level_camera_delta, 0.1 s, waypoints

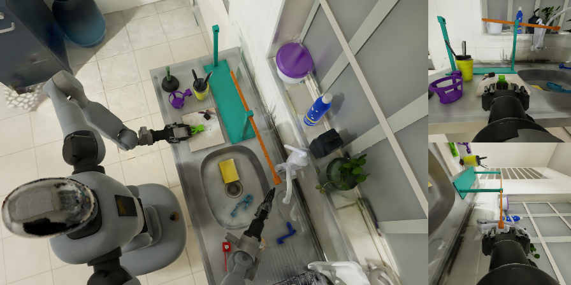R 216 1140 150, 43 -2 90, 0 -100 -3, 49. L -127 1406 481, 95 23 22, 23 -2 -97, 60. Camera 1444, 0 96 29, 100 0 0

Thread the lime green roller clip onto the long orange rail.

R504503506497501500501 L507502503502499501500
